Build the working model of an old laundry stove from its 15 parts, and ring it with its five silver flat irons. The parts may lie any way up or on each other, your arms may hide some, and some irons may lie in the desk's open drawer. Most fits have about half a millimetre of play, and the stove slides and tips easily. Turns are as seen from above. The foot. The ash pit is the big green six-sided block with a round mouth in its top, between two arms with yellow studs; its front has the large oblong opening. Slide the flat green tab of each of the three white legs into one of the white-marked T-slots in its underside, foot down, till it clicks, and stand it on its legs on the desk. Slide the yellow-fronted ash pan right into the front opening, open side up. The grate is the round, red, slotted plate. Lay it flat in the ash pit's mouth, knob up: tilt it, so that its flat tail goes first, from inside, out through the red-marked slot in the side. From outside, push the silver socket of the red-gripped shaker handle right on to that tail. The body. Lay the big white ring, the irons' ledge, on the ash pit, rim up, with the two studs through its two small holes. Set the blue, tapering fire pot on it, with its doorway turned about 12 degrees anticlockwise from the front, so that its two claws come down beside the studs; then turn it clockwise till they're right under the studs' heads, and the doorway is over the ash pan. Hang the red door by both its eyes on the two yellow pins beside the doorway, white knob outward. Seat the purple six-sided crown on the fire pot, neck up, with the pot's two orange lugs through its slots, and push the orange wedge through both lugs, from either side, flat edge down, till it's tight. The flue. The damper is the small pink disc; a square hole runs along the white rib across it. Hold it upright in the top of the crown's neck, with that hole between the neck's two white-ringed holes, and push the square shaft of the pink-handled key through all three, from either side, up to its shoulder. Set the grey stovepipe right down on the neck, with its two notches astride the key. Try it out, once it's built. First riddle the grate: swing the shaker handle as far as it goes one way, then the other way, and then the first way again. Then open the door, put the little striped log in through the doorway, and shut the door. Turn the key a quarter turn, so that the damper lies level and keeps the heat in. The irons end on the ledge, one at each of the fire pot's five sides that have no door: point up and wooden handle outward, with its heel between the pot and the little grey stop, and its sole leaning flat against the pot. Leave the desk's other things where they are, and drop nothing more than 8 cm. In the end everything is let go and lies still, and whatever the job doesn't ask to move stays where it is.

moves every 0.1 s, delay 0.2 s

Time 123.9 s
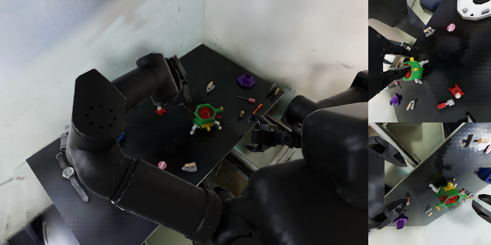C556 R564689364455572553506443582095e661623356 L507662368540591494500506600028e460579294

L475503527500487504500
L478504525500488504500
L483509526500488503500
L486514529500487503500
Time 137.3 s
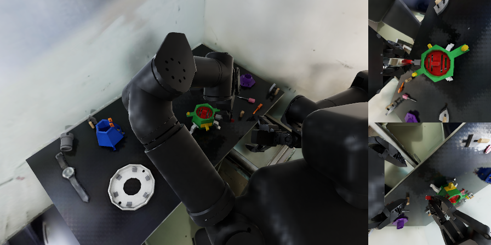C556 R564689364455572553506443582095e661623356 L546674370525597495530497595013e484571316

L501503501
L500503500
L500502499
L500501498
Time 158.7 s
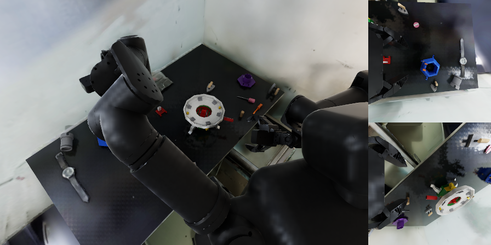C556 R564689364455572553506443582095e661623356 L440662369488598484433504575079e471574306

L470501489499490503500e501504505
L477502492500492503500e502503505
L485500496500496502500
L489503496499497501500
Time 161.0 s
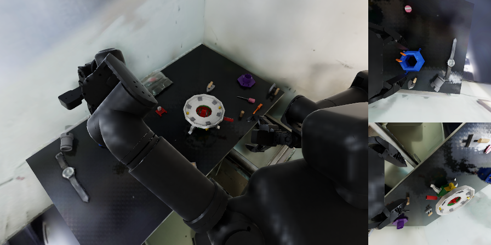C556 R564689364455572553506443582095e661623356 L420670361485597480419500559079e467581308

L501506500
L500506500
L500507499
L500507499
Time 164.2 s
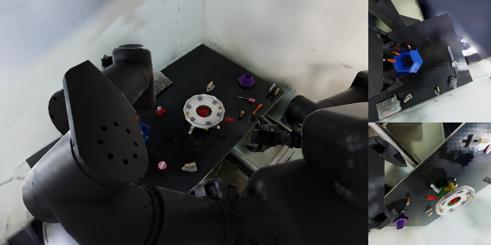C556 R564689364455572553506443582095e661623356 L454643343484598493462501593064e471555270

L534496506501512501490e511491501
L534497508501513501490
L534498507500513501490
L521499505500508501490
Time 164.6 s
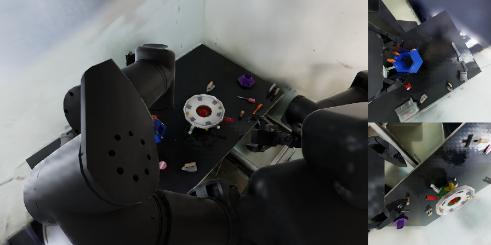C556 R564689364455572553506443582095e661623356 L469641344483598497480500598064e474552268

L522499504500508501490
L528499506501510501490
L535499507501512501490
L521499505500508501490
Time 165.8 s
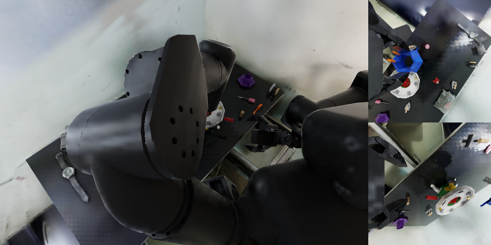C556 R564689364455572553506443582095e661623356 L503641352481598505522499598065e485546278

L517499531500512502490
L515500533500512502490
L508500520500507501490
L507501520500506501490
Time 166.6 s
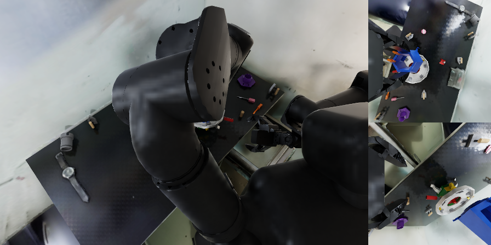C556 R564689364455572553506443582095e661623356 L516642371480597512550500587065e492548293

L502504510
L501507507500502501490e496507510
L501507507e494508509
L500506505
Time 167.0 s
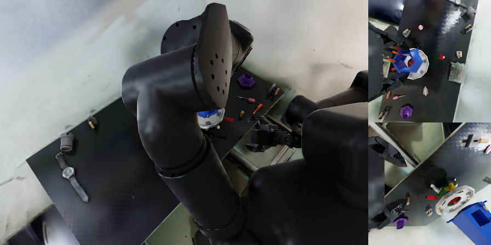C556 R564689364455572553506443582095e661623356 L519643376480597513556500583065e493550298

L500504505500501501490
L499504506
L500504506501501501490
L500504505
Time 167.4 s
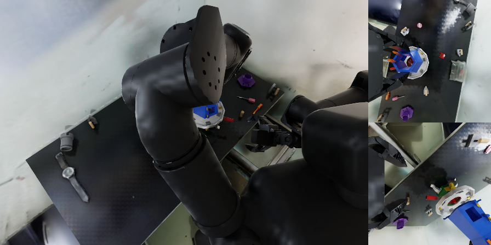C556 R564689364455572553506443582095e661623356 L519646377480597513557501582065e492552301

L499502503e493506504
L498500503e492506503
hold
hold
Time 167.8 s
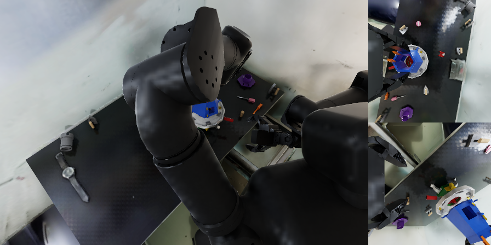C556 R564689364455572553506443582095e661623356 L520647378479597514558500582065e492553303

L498499501
L498499501
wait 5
L499503501
L499506501
L500508500
L500506500
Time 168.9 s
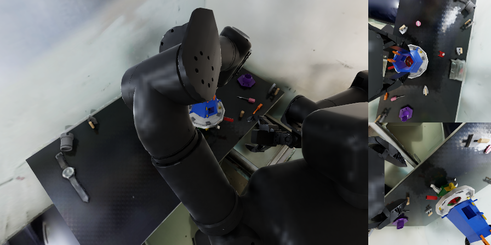C556 R564689364455572553506443582095e661623356 L519648379479597514558500582065e491554303

L499506500
L498507501e494505503
L498508500e494506504
L501506499
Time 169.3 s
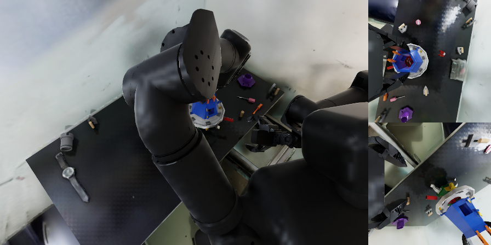C556 R564689364455572553506443582095e661623356 L519650379479597515558500582065e491555304

L501502500500501500490
L500501500
hold
hold
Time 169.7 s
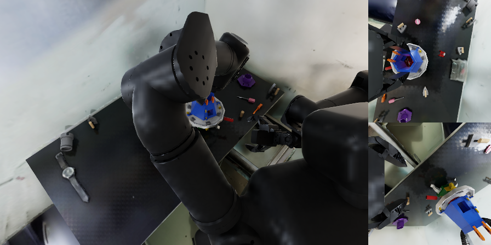C556 R564689364455572553506443582095e661623356 L519652379479597514558501582065e490556305

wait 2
L500501500
hold
L500502500
L500503500
L500503500
L500503500
L499505500e495505503
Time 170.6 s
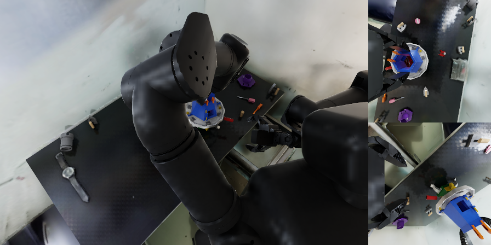C556 R564689364455572553506443582095e661623356 L519653379479597515558500581065e490556305

L499506500e495506503
L501504499
hold
hold
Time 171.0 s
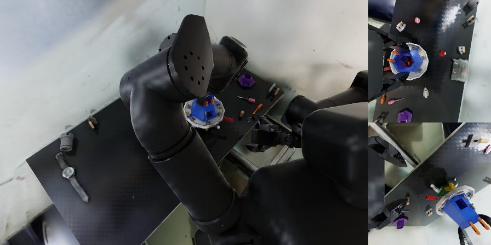C556 R564689364455572553506443582095e661623356 L519654379479597514558501581065e489558306

hold
L500500500500504500490
L500500500500507500490
L500500500500508500490
L500500500500508500490
L500500500500507499490
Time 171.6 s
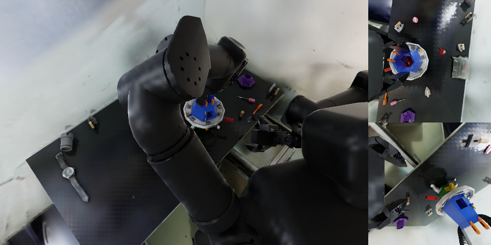C556 R564689364455572553506443582095e661623356 L519654379480597516564501577065e487558306

L500500500500507499490
L500500500500508500490
L500500500500508500490
L500500500500505500490
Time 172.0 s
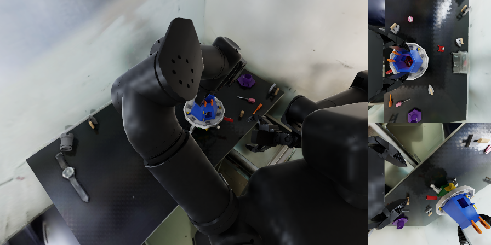C556 R564689364455572553506443582095e661623356 L520654379482597518572500570065e485559305

hold
hold
hold
L500500500500500500514
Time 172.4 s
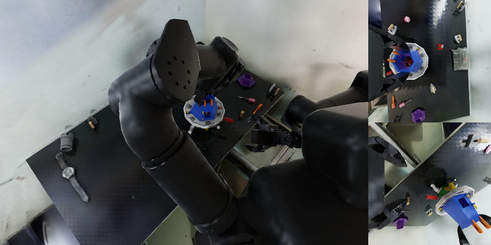C556 R564689364455572553506443582095e661623356 L520654379483597519576501565065e484559304

L500500500500500500510
L500500500500500500507
hold
L501496499
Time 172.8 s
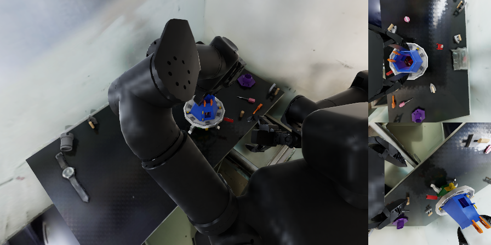C556 R564689364455572553506443582095e661623356 L520654380483597519576500565072e484559304

L502492498
L504479495
L505468493
L496469498503495496460
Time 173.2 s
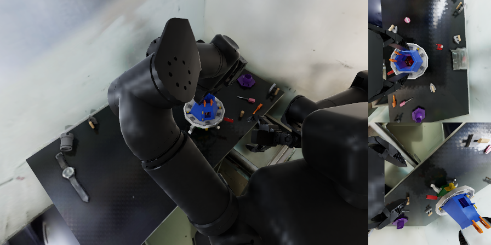C556 R564689364455572553506443582095e661623356 L520652379483597519576501565073e484558303

L485477502505490492460
L474490504505487490460
L470498506505486489477
L468502506504485489489
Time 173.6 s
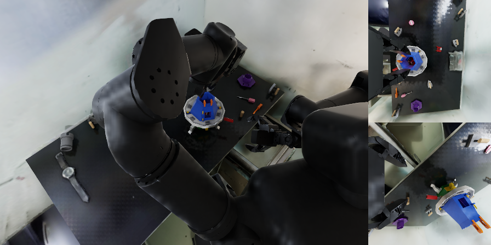C556 R564689364455572553506443582095e661623356 L517641379488597523569492571040e479557296

L469502507503485488500
L469502507503485488500
L468501508503485488500
L468501507503486487500
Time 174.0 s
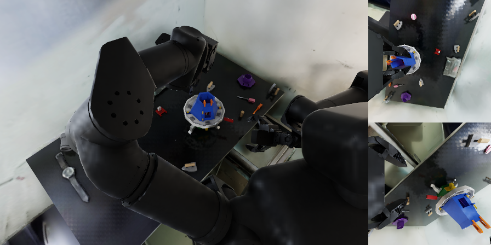C556 R564689364455572553506443582095e661623356 L505640382499596527551477583024e470562289

L468501508502485487500
L468502508501485487500e488512491
L468502508501486487500e489512492
L468503507501486487500
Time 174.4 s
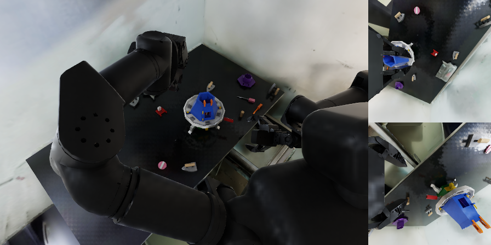C556 R564689364455572553506443582095e661623356 L492640386511594532527466590024e462569284

L471504507501486487500
L477515505499486486500
L482524504499486486500
L486532502498486486500
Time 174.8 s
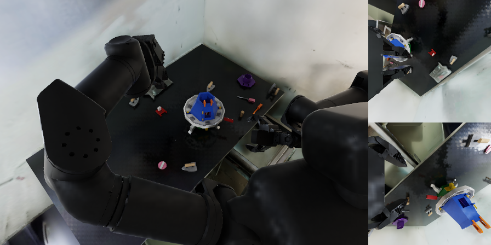C556 R564689364455572553506443582095e661623356 L480641389522590537502461592024e457575281

L489534501497487486500
L490535500497487486500
L490535500496487486500
L490535500496488485500
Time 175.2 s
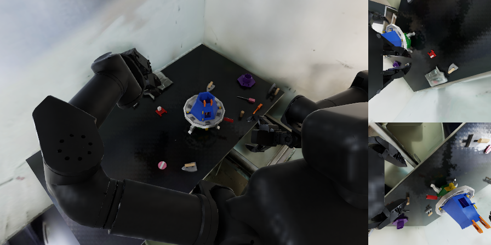C556 R564689364455572553506443582095e661623356 L475652391532585541476465591024e453582282

L490534501496488485500
L490534501496488485500
L491533502496489486500
L494522500497494492500
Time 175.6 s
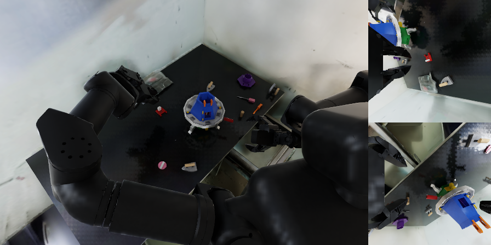C556 R564689364455572553506443582095e661623356 L471665392543579544454477586024e451590283

L495519500497495493500
L497518502497493490500
L495522500496494491500
L497514500497497495500
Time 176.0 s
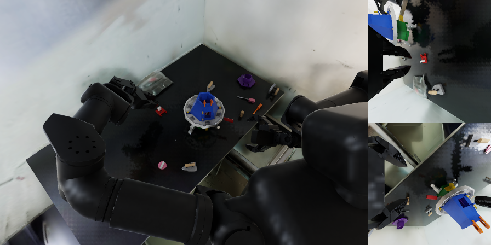C556 R564689364455572553506443582095e661623356 L468673393549574546442488581024e450595285

L500510501498498497500
L503510502499498497500
L503511502499498497500
L502509502499499497500
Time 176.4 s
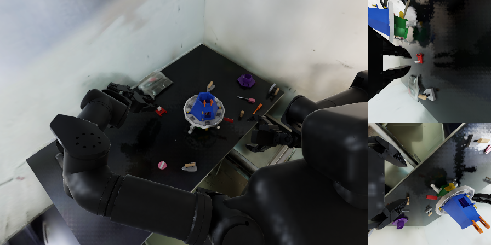C556 R564689364455572553506443582095e661623356 L467679393552572546437495578024e450598288

L502507502
L502508501499499498500
L502507501499498498500
L502507501499499498500
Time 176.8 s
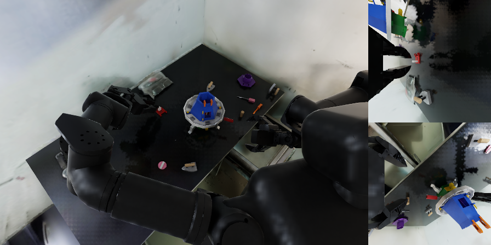C556 R564689364455572553506443582095e661623356 L468682394553571547436498577024e451600290

L502504501
L501502500
hold
L502501499
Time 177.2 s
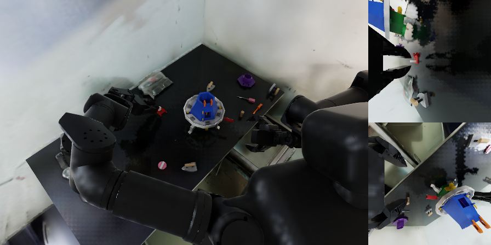C556 R564689364455572553506443582095e661623356 L468684395554570547435499576024e451601291

L502501499
L502501499
L502501499
L502501499
L502501499
L502501499
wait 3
L504504502
L506507504500499500500
L505508505
L503505502
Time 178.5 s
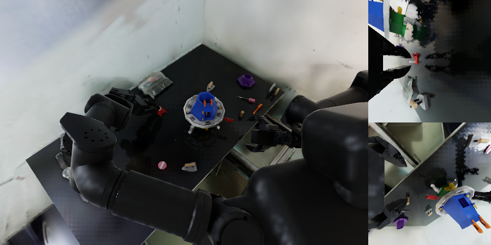C556 R564689364455572553506443582095e661623356 L469685395554570547435500576024e451602292

L502504502
L502504504
L503505504
L502504504
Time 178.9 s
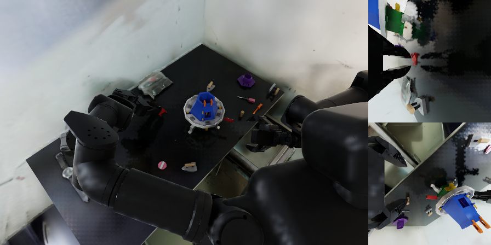C556 R564689364455572553506443582095e661623356 L471687396554570547434500576024e452602293

L502504504
L501503503
L500501502500499500475
L499500501500499500475
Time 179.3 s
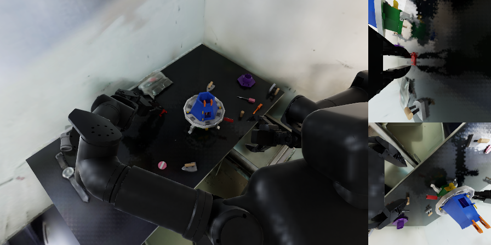C556 R564689364455572553506443582095e661623356 L472689397554570547435500576024e453603295

L499500501500499500484
L498500501500499500493
L499501500500500500493
L499501500500500501493
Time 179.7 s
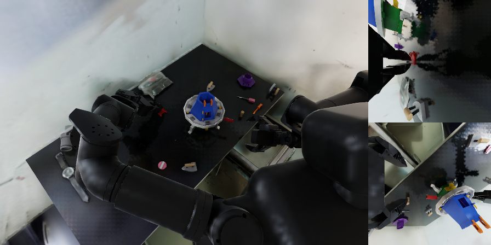C556 R564689364455572553506443582095e661623356 L473689397554570547434500575008e453603295

hold
hold
L498501500
L498500500
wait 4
L499486499499498499493
L499471498498497498493
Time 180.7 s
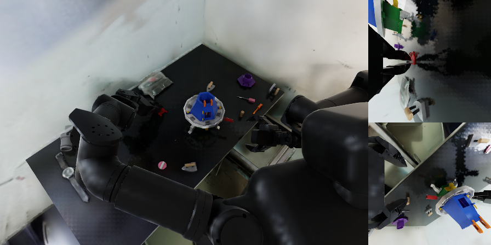C556 R564689364455572553506443582095e661623356 L472689398554570547434500575008e453602295

L497466497495493495493
L494472494492489493493
L492479492490487492493
L492481491490487492493
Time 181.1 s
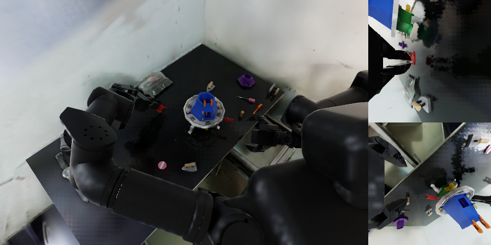C556 R564689364455572553506443582095e661623356 L471679396553571547428508569008e452598292

L492481491490487492493
L491481492490486492493
L490481493490486493493
L490481493490486493493
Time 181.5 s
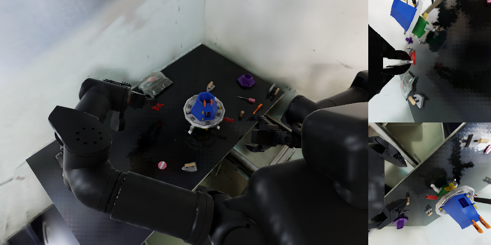C556 R564689364455572553506443582095e661623356 L468672392553572546418527551008e452594289

L491481493491486493493
L491481493491486493493
L491481493490485493493
L490481493490485493493
